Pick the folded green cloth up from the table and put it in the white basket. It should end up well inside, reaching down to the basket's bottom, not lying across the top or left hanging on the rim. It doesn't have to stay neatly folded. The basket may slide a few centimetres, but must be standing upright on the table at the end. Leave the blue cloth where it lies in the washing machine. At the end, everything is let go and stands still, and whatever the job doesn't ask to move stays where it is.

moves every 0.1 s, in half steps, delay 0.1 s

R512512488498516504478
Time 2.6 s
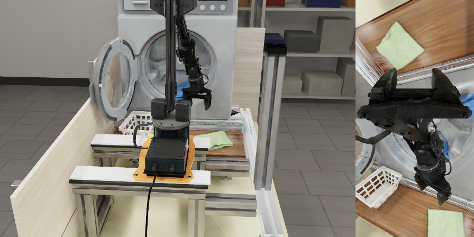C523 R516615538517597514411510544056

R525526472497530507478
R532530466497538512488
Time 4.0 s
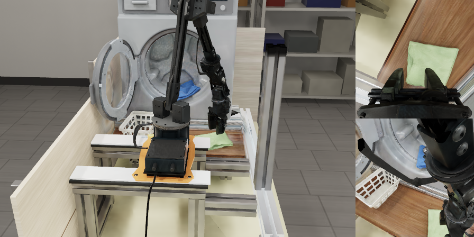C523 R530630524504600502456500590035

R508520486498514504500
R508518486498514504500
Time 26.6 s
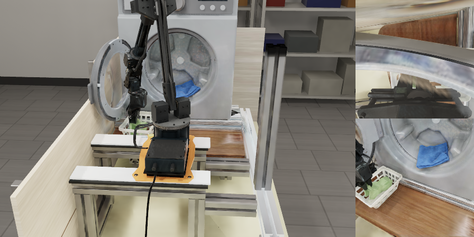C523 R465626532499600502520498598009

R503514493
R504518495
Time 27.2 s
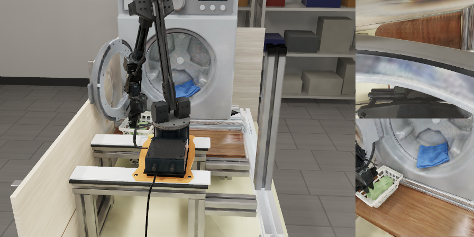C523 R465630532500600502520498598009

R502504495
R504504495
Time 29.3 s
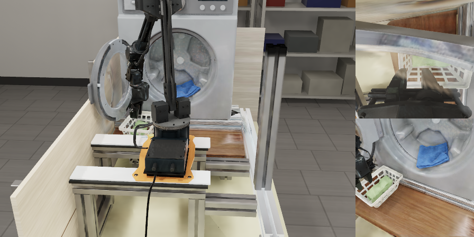C523 R469617530500600500521500598029

R514478502
R503498499
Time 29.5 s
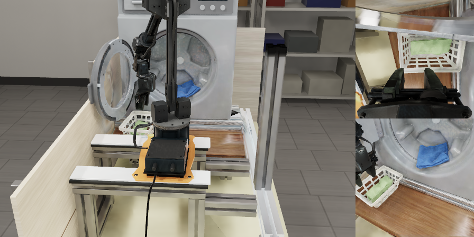C523 R473612530499600502523498597033

hold
hold
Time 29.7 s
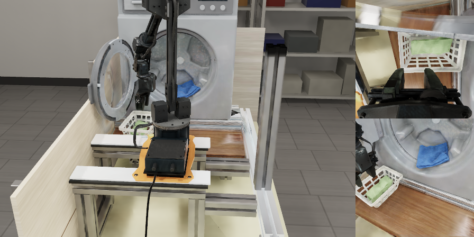C523 R473612529500600502523499597033

hold
hold
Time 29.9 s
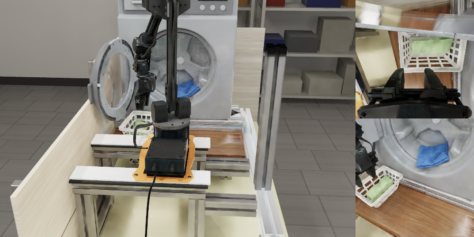C523 R473612529500600502523499597033

hold
hold
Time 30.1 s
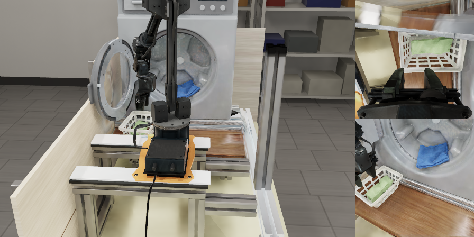C523 R473612529500600502523499597033

hold
hold
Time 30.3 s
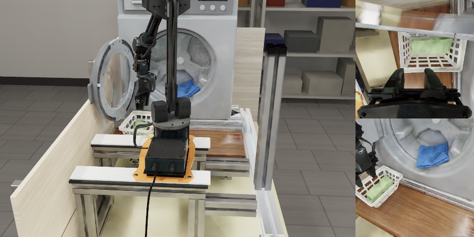C523 R473612529500600502523499597033

hold
hold
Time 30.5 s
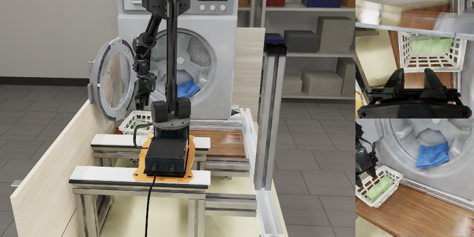C523 R473612529500600502523499597033

hold
hold
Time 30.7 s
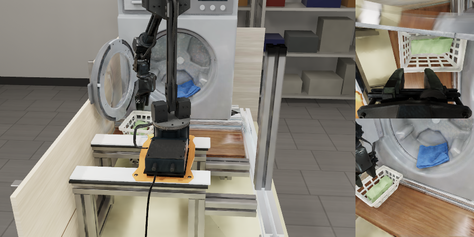C523 R473612529500600502523499597033

done
